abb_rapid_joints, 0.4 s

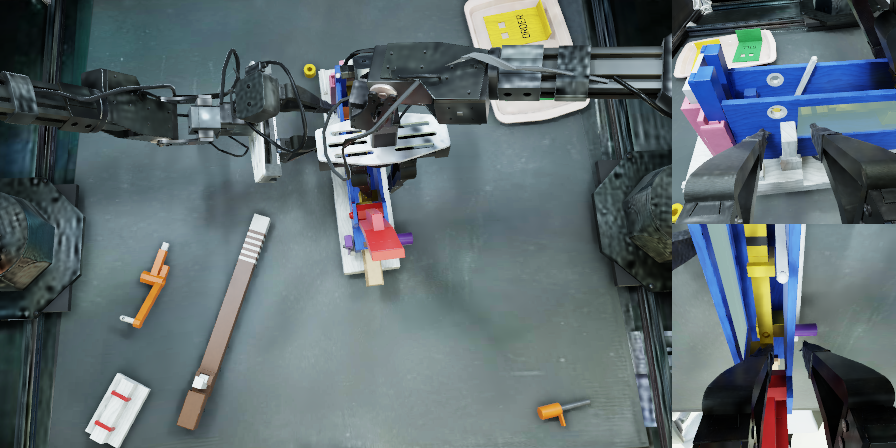R joints -12 15 1 11 76 72, 35 -53 121, -18 -1 -98, 7 -100 0, 18. L joints 23 11 46 27 -42 -11, 130 7 106, 8 -95 -31, -100 -6 -6, 30. Camera -199 8 874, 24 0 -97, -4 -100 -1
T_ROB_R: MoveAbsJ [-11.6,15.3,0.5,10.8,76.4,72.5], vmax, fine, tool0;
T_ROB_R: g_MoveTo 18.2;
T_ROB_L: MoveAbsJ [23.2,10.8,45.9,26.9,-41.5,-11.0], vmax, fine, tool0;
T_ROB_L: g_MoveTo 30.2;

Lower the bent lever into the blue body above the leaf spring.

T_ROB_R: MoveAbsJ [-12.0,13.0,-3.2,11.0,82.7,71.1], vmax, fine, tool0;
T_ROB_R: g_MoveTo 18.5;
T_ROB_L: MoveAbsJ [24.6,6.1,51.0,29.3,-41.7,-12.5], vmax, fine, tool0;
T_ROB_L: g_MoveTo 30.5;
